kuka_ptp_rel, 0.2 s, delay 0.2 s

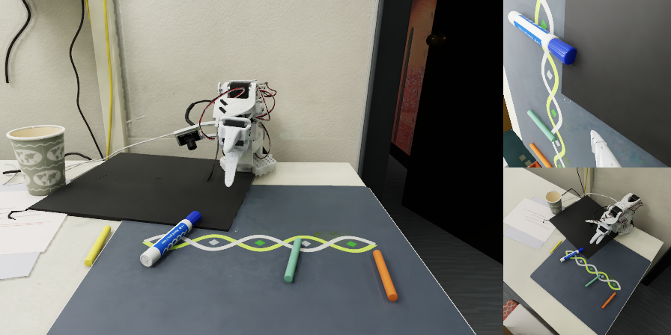R joints -2 -93 87 53 10, 158 7 57, 68 4 -73, -72 -14 -68, 75. Camera 654 133 264, -92 -17 -35, -19 98 1

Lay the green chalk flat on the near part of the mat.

PTP_REL {A1 -0.96, A2 8.50, A3 -2.49, A4 -4.94, A5 2.75}
GRIP(26.0)
